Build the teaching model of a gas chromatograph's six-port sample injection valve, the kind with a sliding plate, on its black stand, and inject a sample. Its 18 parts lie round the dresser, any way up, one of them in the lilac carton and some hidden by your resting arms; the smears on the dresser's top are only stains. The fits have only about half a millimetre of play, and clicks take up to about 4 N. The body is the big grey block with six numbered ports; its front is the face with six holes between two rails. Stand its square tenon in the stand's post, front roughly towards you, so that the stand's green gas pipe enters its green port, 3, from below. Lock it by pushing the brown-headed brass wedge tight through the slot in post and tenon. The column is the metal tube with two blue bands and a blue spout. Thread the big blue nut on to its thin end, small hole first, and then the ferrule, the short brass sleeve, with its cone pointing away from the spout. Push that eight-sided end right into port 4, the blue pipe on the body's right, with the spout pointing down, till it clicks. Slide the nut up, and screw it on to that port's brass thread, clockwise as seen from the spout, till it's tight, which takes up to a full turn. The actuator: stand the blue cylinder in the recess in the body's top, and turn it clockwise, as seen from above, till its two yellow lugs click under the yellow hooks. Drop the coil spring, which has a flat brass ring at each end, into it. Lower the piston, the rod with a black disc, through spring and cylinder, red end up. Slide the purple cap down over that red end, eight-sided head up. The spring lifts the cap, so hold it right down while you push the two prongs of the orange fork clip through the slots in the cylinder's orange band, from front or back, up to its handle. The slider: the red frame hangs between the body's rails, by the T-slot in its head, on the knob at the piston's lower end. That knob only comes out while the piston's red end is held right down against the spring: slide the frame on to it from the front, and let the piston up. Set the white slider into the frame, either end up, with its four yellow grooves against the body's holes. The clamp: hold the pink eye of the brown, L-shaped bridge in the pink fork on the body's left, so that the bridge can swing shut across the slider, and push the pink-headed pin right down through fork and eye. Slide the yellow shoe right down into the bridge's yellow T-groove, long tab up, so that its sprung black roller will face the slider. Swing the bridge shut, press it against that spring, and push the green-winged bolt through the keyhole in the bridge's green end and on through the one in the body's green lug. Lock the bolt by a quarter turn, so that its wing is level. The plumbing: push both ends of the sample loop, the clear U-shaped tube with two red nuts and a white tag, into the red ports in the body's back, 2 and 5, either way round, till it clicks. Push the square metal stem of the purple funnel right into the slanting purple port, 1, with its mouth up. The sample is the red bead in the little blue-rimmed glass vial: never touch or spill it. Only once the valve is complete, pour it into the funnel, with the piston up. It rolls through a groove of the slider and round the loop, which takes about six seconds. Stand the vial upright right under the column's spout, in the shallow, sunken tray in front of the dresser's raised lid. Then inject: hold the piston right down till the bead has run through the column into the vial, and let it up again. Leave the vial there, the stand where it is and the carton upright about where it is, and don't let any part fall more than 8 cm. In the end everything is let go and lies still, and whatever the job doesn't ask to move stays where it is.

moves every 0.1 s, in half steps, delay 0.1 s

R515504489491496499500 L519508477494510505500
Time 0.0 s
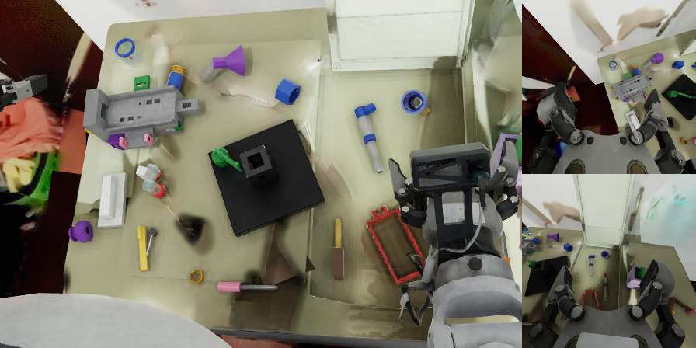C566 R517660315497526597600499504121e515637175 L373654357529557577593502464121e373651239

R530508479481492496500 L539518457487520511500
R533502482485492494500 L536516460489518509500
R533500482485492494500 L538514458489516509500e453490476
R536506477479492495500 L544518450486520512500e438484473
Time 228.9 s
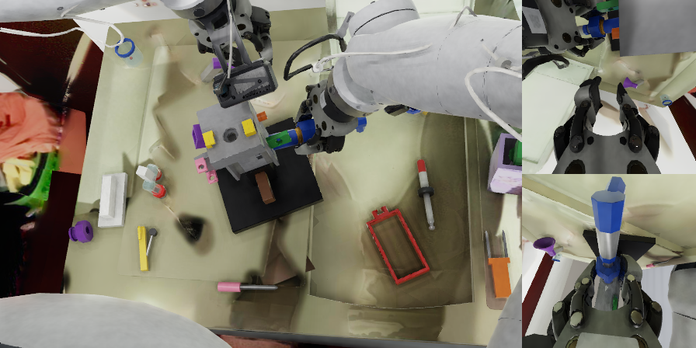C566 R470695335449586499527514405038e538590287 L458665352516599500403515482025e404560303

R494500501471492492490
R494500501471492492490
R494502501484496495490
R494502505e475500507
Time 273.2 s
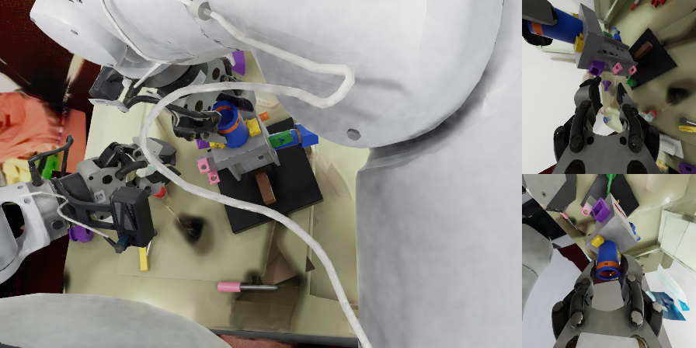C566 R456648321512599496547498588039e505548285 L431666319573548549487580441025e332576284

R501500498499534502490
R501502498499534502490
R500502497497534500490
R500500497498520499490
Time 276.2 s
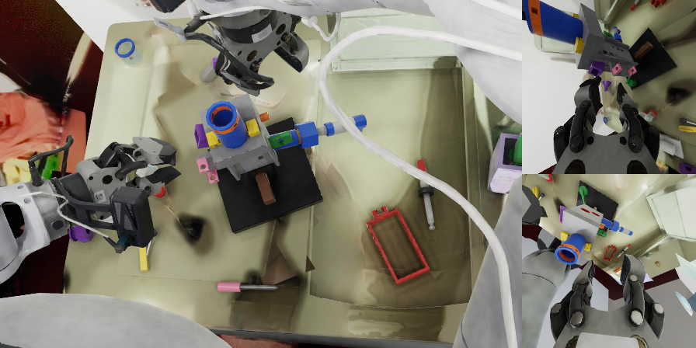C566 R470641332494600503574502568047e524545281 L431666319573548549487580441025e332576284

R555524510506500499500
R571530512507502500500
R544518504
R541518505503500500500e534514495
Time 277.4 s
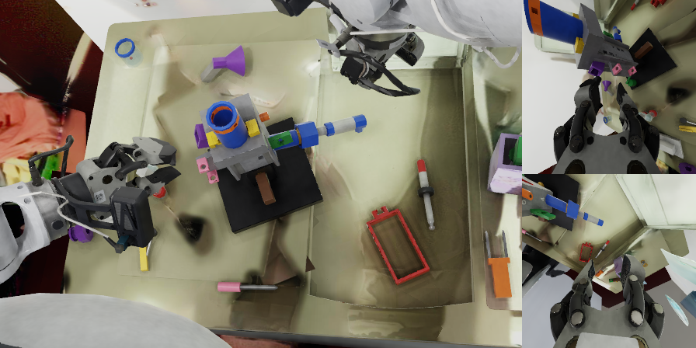C566 R501655338496599514573494568047e543550275 L431666319573548549487580441025e332576284

R553526509506500499500
R570534506504500498500
R542522503
R541520505503502500500e526520492
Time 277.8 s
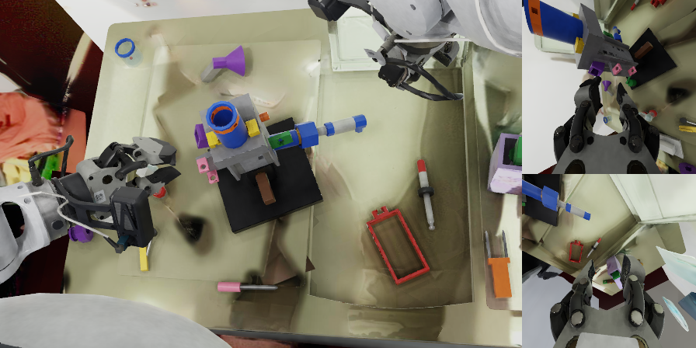C566 R511660339497598517573491568047e547553273 L431666319573548549487580441025e332576284

R553526509506500499500e531524488
R567534509506502499500
R542522503
R543522502
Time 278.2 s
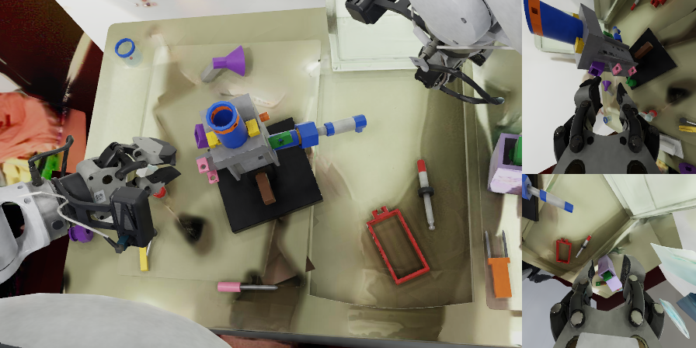C566 R521665341498598520573488568047e552557272 L431666319573548549487580441025e332576284

R553528506
R570536506501504498500
R543524502
R542526500
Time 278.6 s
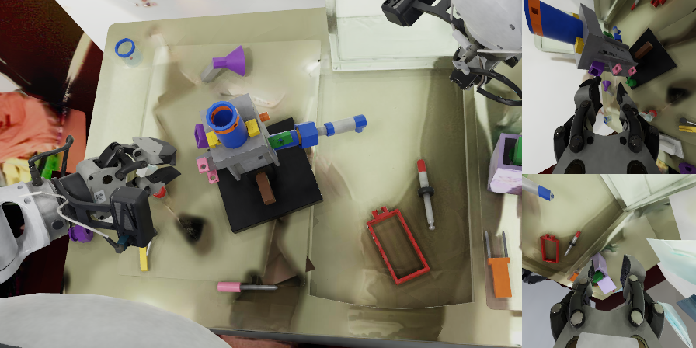C566 R531670342498598521573487567047e554560271 L431666319573548549487580441025e332576284

R552532503497502500500
R569540500494504498500
R542526500
R540526499496504499500e509526501
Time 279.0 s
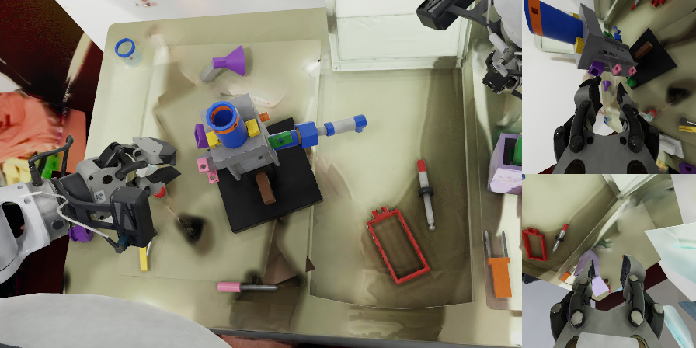C566 R541676342499598519574488566047e556564271 L431666319573548549487580441025e332576284

R552534500493504500500e508534506
R567542499491506499500
R540528499494504498500
R538528498493504500500
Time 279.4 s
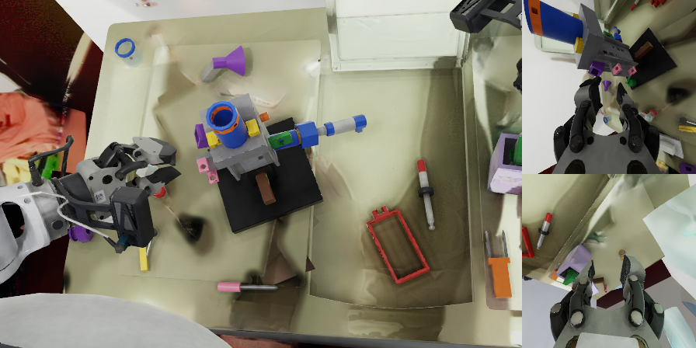C566 R551682342500599515575491565047e557570273 L431666319573548549487580441025e332576284

R547536497489504502500
R561540497488506499500
R540528497491504499500
R530522499494502498500
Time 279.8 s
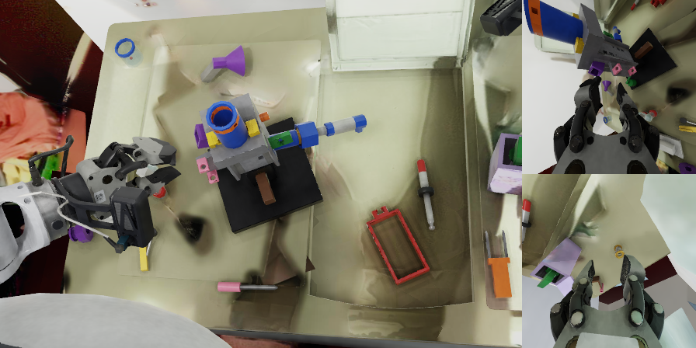C566 R560688341499600508577496564047e555576275 L431666319573548549487580441025e332576284

R527522500494502501500
R530522499496502499500
R523518499496502499500
R516514499
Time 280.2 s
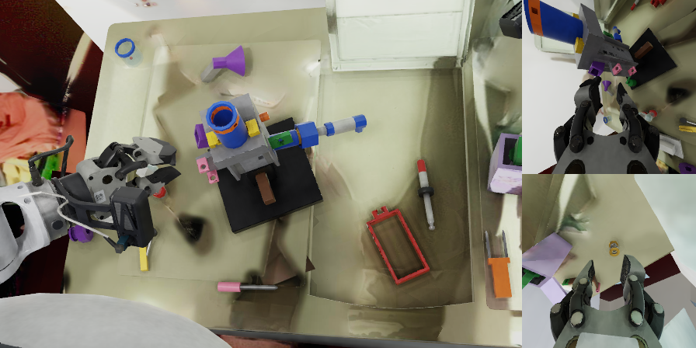C566 R566692341499600504578498563047e554581277 L431666319573548549487580441025e332576284

R514512501496502499500
R512510501
R510510503
R510510500497500500500
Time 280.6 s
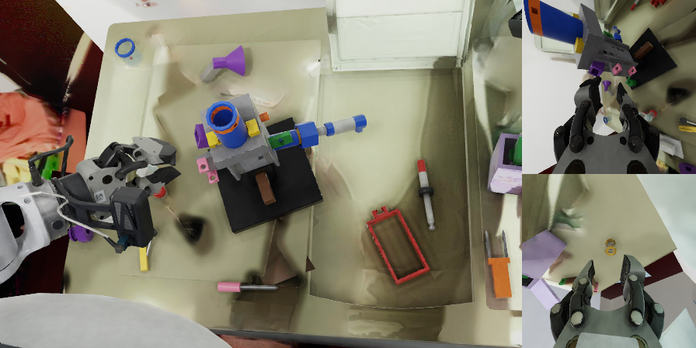C566 R569694341500600501579499562047e552585279 L431666319573548549487580441025e332576284

R510510500
R506506502
hold
hold
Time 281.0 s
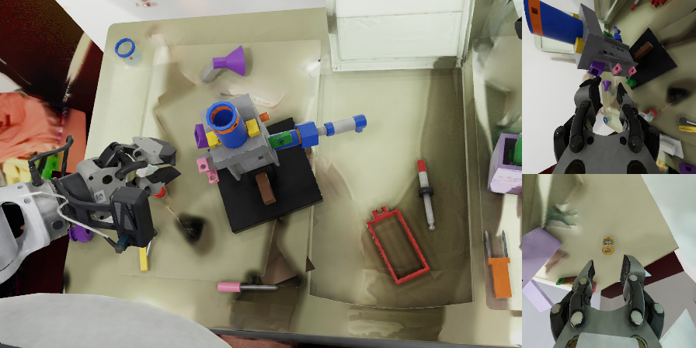C566 R571695341500600500579500562047e551587279 L431666319573548549487580441025e332576284

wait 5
R500514500
R500526500
R500530497
R500518497
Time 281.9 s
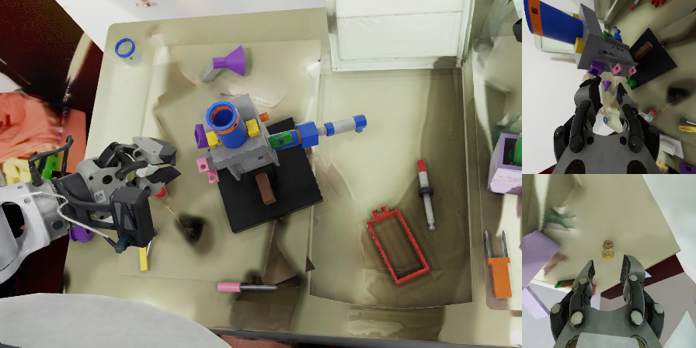C566 R571698341499600500579500562047e550590280 L431666319573548549487580441025e332576284

R500512500
R500512500502500501500
R500516500
R502516497
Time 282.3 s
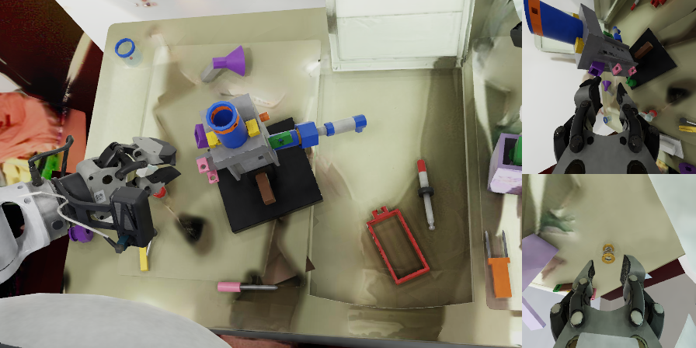C566 R570701341499600501579500562047e549592280 L431666319573548549487580441025e332576284

R501516498
R500514500
R500508500
hold
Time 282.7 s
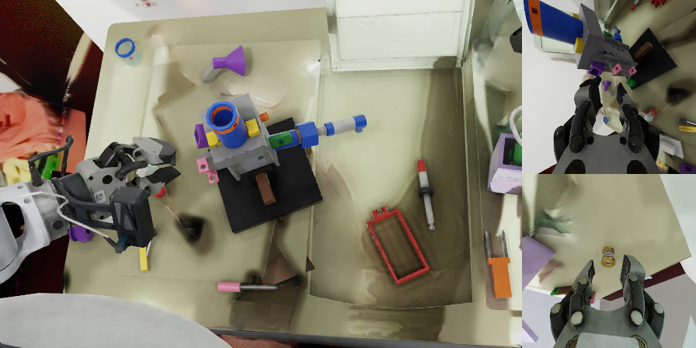C566 R571704341499600501579500562047e548595281 L431666319573548549487580441025e332576284

hold
hold
R500500500503500500460
R500500500503500500460
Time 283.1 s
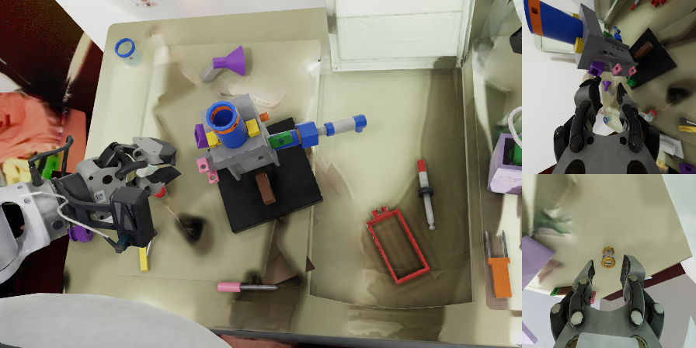C566 R570704341499600501579500562040e548595281 L431666319573548549487580441025e332576284

R502500497500500500467
R505500496498500499478
R504500498498500499478
R503500500500500500478
